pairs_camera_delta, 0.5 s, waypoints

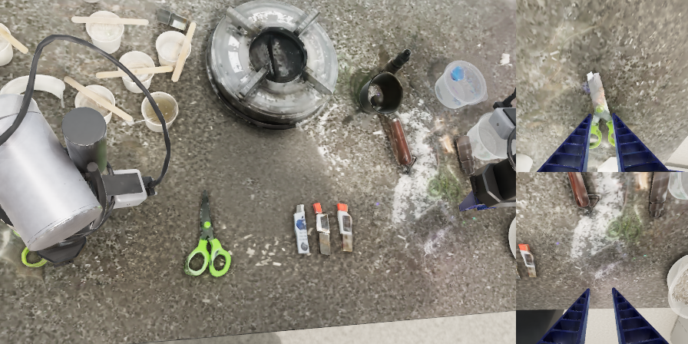R 331 52 715, -24 28 93, 97 -2 26, 30. L -274 79 644, -25 28 93, 32 93 -20, 29. Camera 717, 25 -28 -93

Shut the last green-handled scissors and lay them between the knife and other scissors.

R: position x=+0 y=+0 z=+0 rotation rx=+0.0 ry=+0.1 rz=+0.0 grip=+1 | L: position x=+13 y=-6 z=-13 rotation rx=+0.6 ry=-0.5 rz=-1.5 grip=-12
